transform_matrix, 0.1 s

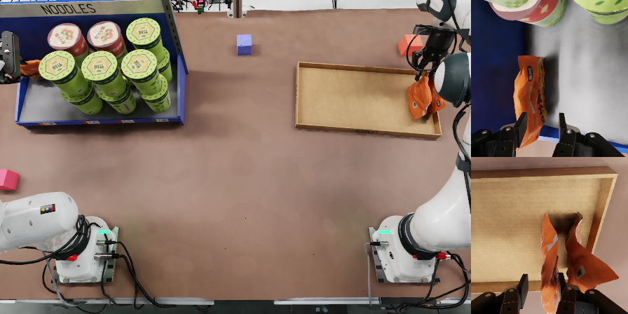R 558 -671 111, -56 5 -83, -10 -99 0, 41. L 532 744 213, 36 0 -93, -93 -3 -36, 42. Camera -91 13 1034, 35 1 -94, 0 -100 -1
right matrix: 0.822 -0.103 -0.561 0.558 -0.087 -0.995 0.055 -0.671 -0.563 0.004 -0.826 0.111; gripper: 0.041
left matrix: 0.024 -0.933 0.359 0.532 -1.000 -0.025 0.002 0.744 0.007 -0.359 -0.933 0.213; gripper: 0.042

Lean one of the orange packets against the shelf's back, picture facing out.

right matrix: 0.812 -0.097 -0.576 0.550 -0.082 -0.995 0.051 -0.675 -0.578 0.006 -0.816 0.104; gripper: 0.040
left matrix: 0.024 -0.915 0.402 0.521 -1.000 -0.022 0.010 0.745 0.000 -0.402 -0.915 0.183
